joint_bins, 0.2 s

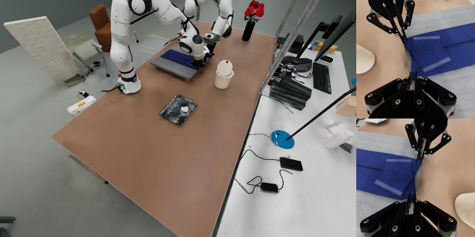R joints 41 22 0 -124 48 149 -101, 420 -86 98, -9 44 -89, 98 19 0, 12. L joints 25 63 -69 -118 55 143 37, 422 60 98, -13 -44 -89, -96 29 0, 12. Camera 850 -1146 862, -31 50 -81, 86 51 -2

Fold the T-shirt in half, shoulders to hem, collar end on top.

128 128 128 128 128 128 128 0 128 129 127 128 129 127 128 0
